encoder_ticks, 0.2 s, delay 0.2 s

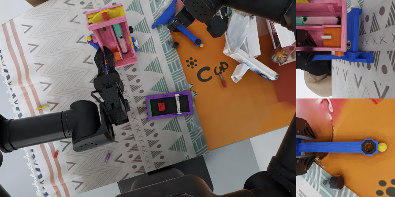R joints -107 -35 140 -76 68 -42 -1, 530 -258 15, 21 14 -97, -53 85 0, 35. L joints -80 35 -110 -126 -86 15 -89, 466 36 139, 88 -4 -48, 5 100 0, 7. Camera 271 -55 808, -1 -1 -100, -31 -95 1
828,1647,3641,1186,2822,1568,2038,35,1138,2448,798,614,1067,2214,1037,7

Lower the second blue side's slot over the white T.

826,1647,3640,1182,2819,1569,2046,0,1138,2448,798,614,1067,2214,1037,0
